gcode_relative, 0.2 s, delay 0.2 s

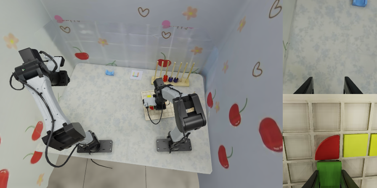R 248 -143 24, 8 15 -99, 99 13 10, 24. L 260 331 325, 51 1 -86, 1 -100 -1, 34. Camera -168 -46 914, 50 0 -87, -1 -100 -1

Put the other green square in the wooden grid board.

T1 G91 G1 X0.0 Y0.0 Z0.0 A0.0 B0.0 C0.0 S18.3
T2 G91 G1 X0.0 Y0.0 Z0.0 A0.0 B0.0 C0.0 S32.9
